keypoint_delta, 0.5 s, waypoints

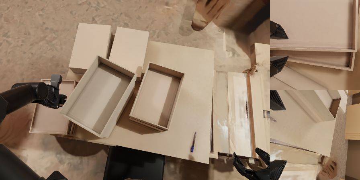R 495 797 -40, -15 59 79, 98 0 19, 103. L -418 998 203, 0 100 0, 100 0 -1, 38. Camera 1096, 0 96 29, 100 0 0

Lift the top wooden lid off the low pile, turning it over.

L505541495485502499507500500
